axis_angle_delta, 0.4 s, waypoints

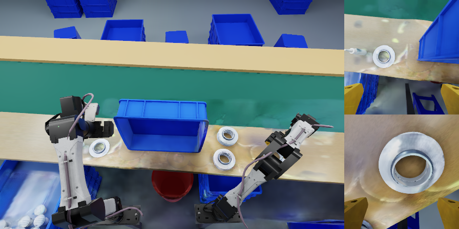R 269 -554 83, -1 5 -100, -76 -65 -2, 83. L 278 281 304, 48 1 -88, 2 -100 0, 94. Camera -116 -24 974, 57 -1 -82, -2 -100 -1

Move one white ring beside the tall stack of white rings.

right position: 0.1 -1.8 -0.6; rotation: -0.54 -0.08 -0.84 3.0; gripper: 8.2
